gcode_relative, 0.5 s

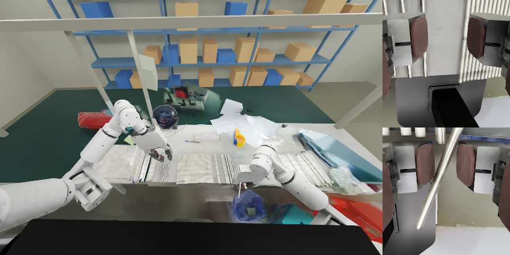R 366 -302 -12, -1 0 -100, -1 -100 0, 31. L 504 180 119, 1 -26 -97, 4 -96 26, 49. Base. Camera 63 -2 886, 69 2 -73, 2 -100 -1

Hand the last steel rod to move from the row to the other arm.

T1 G91 G1 X0.3 Y1.2 Z0.7 A0.1 B0.0 C-0.1 S21.3
T2 G91 G1 X0.0 Y0.0 Z0.0 A0.0 B0.0 C0.0 S42.6
